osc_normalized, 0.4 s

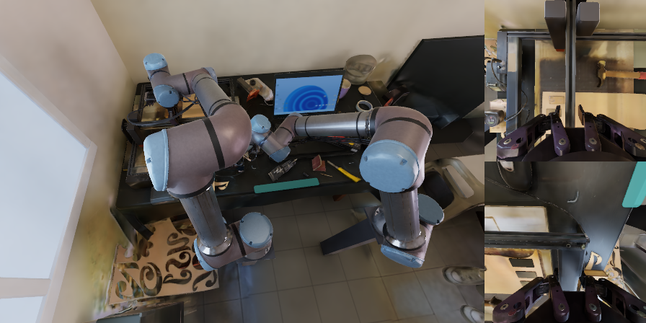R 352 392 73, 1 50 -87, -100 0 -1, 47. L 549 597 174, 0 0 -100, 100 0 0, 42. Camera -154 377 952, 50 -7 -87, -12 -99 1

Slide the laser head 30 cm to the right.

[0.000, 0.000, 0.000, 0.000, 0.000, 0.000, 0.86, 0.002, 0.002, 0.070, -0.001, 0.004, 0.000, -0.06]
